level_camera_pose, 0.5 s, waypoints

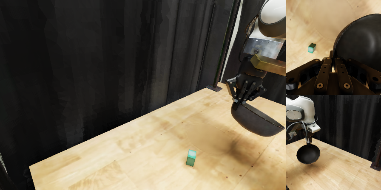R 329 295 496, -17 98 -13, 99 16 -6, 5. Camera 484, 2 47 88, 100 -5 0
R582574374483598487599516494005

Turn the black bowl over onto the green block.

R582573375484598486599516494000
